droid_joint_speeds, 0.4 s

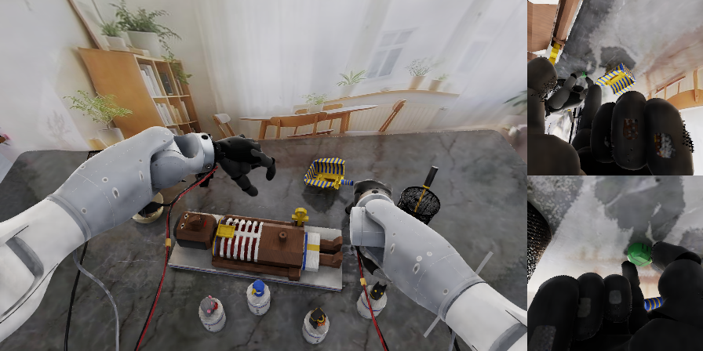R joints -58 -63 42 -62 -47 35 10, 595 -263 12, 28 31 -91, -75 66 -1, 27, tips -15 -132 216, -2 -160 199, -6 -114 116, 1 -118 100, 4 -112 83. L joints 32 -68 -22 -54 36 -32 -7, 561 -2 151, -39 -42 -82, 81 -58 -8, 43, tips -24 141 199, -14 189 192, -14 134 98, -5 130 90, 3 129 80. Camera 93 -19 711, 66 1 -75, -1 -100 -2

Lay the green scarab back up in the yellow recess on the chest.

[0.00, 0.00, 0.00, 0.00, 0.00, 0.01, -0.01, 1.00, 0.013, -0.014, -0.006, 0.009, 0.017, -0.012, 0.000, 0.000, 0.000, 0.000, 0.000, 0.000, 0.000, 0.000, 0.000, 0.00, 0.00, 0.00, 0.00, 0.00, 0.00, 0.00, 0.54, 0.000, 0.000, 0.000, 0.000, 0.000, 0.000, 0.000, 0.000, 0.000, 0.000, 0.000, 0.000, 0.000, 0.000, 0.000]
